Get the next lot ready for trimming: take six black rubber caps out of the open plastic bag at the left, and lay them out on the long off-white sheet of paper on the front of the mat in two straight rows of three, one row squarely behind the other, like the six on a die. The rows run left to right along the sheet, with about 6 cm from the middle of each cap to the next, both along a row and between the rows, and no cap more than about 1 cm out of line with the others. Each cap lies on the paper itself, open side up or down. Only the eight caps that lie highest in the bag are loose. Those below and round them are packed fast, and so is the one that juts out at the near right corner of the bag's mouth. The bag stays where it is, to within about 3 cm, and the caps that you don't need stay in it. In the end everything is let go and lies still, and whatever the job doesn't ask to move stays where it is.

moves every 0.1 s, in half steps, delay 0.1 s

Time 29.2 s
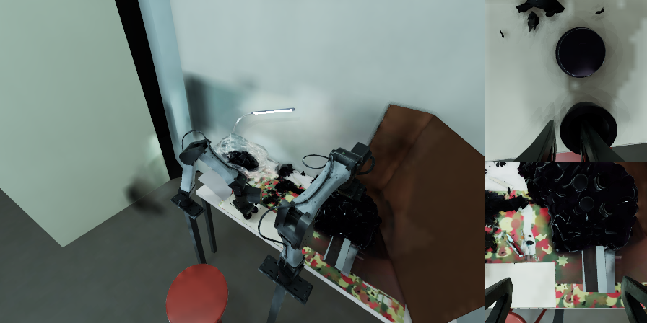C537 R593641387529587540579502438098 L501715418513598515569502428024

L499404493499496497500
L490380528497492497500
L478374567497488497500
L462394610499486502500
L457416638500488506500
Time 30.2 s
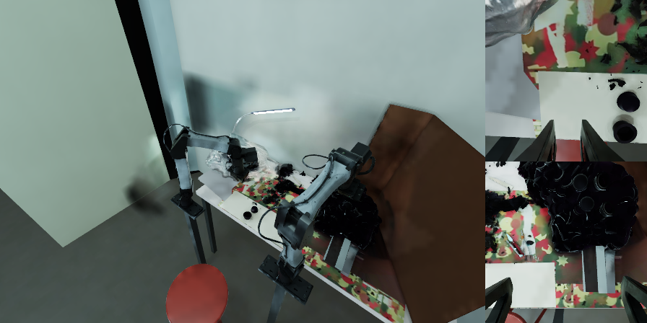C537 R593641387529587540579502438098 L494685453509598518582502444024

L467442629494508500500
L467462623493508501500
L471484620492508503500
L479506602492508503500
L485514587493508501500
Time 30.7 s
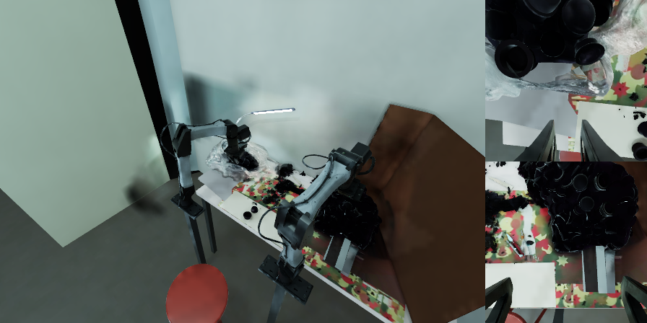C537 R593641387529587540579502438098 L487676482508598517586502450024

L494514565494510498500
L501510555498510495500
L507510540499508493500
L511510535499508491500
L515512526499506491500
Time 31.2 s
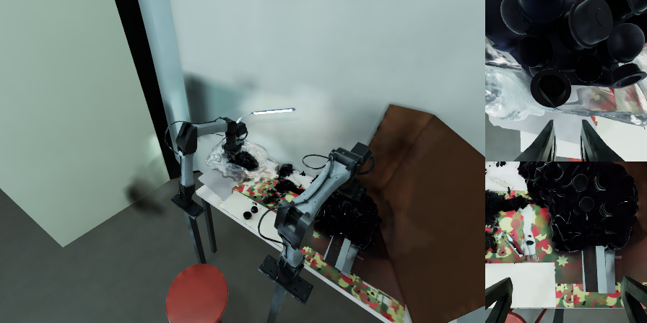C537 R593642387529587540579502438098 L482680493504599514586504449024

L517512520501506492500
L517510516501504492500
L516512513501504492500
L513512510499504493500
L510512507498504495500
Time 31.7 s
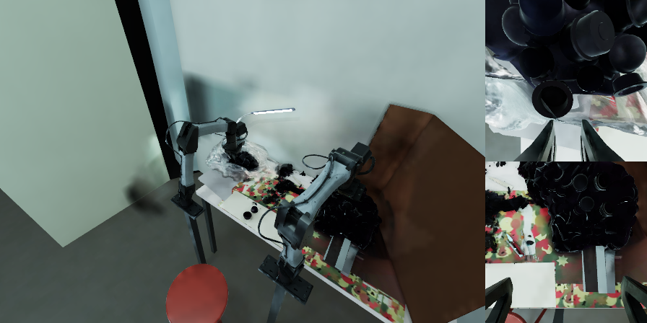C537 R593642387529587540579502438098 L484681495506599515586503449024

L508512506498504495500
L508512506498504495500
L507512505498504495500
L507510505497504497500
L507510505497504497500
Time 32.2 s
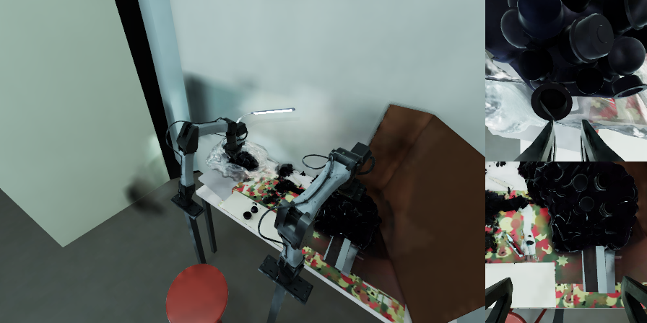C537 R593642387529587540579502438098 L484681496506599515586503448024

L507508505498504495500
L507508505498504495500
L507508505498504495500
L507508505498502495500
L507508505498502495500
L505506504
L506506502
L506506502
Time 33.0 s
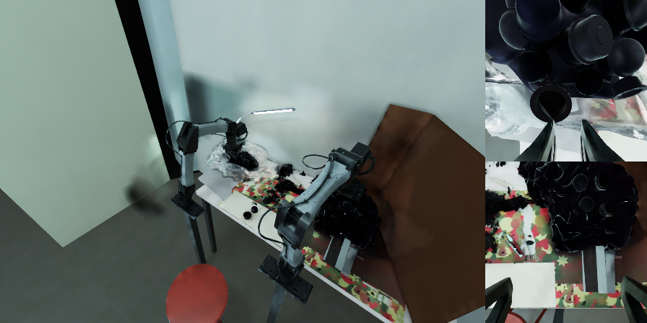C537 R593642387529587540579502438098 L484681496507599515585502448024

L504506502
L504506502
L506506502
L506506502
L506506502
L506506502
L506506502
L503506503
L501506503
L499504502
hold
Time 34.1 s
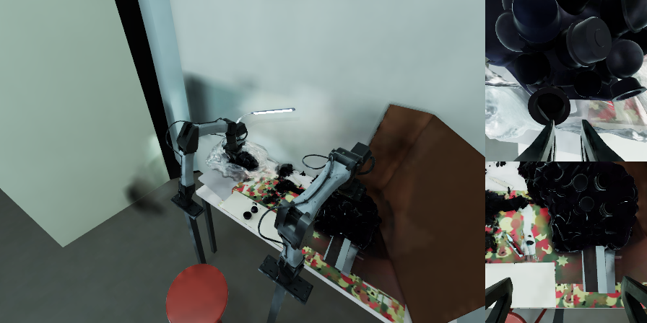C537 R593642387529587540579502438098 L485682496508599514585501448024

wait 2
L501510503
L501518503
L502528505
L501532507
L505530509
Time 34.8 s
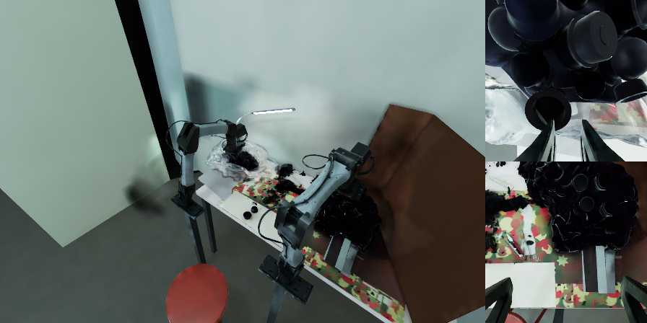C537 R593642387529587540579502438098 L484686496507599513585501447024

L507526509
L508520508
L506516507
L506510507
L504506506
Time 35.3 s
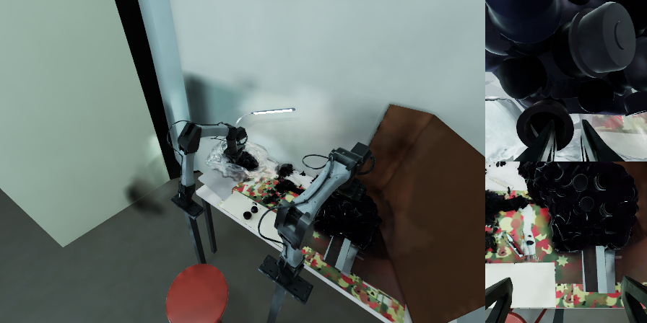C537 R593642387529587540579502438098 L485690497508599514585501447024

L503504503
hold
hold
hold
hold
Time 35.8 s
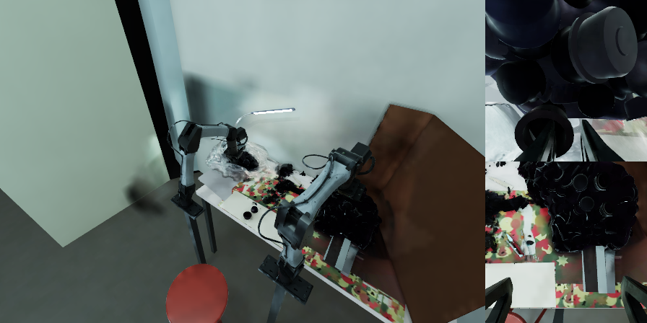C537 R593642387529587540579502438098 L485691497508599514585500447024

L500500500500500500495
L500500500500500500495
L500500500500500500493
L500500500500500500493
L500500500500500500493
L500500500500500500494
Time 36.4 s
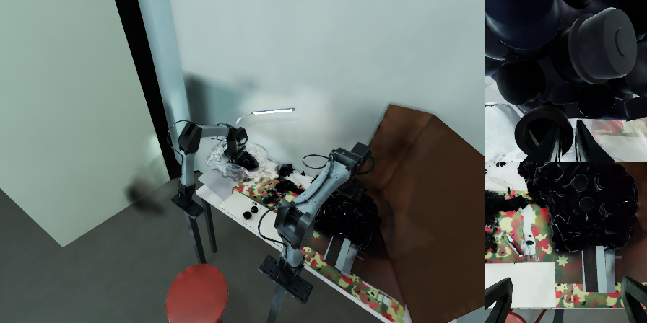C537 R593642387529587540579502438098 L485691498508599514585500447015

L500500500500500500495
L500500500499500502495
L498500499499500502495
L498500499499500502495
L498484499499500502506
